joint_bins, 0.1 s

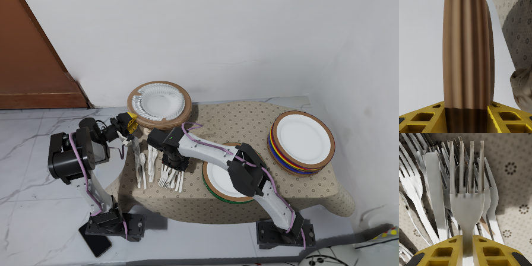R joints 63 135 116 -66 4 83, 229 109 52, 10 4 -99, -35 -93 -7, 8. L joints 20 104 30 63 66 99, 381 288 138, 69 -72 -8, -7 4 -100, 29. Camera -159 19 965, 51 1 -86, 5 -100 2

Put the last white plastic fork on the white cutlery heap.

128 128 128 128 128 128 4 128 128 128 128 128 128 0
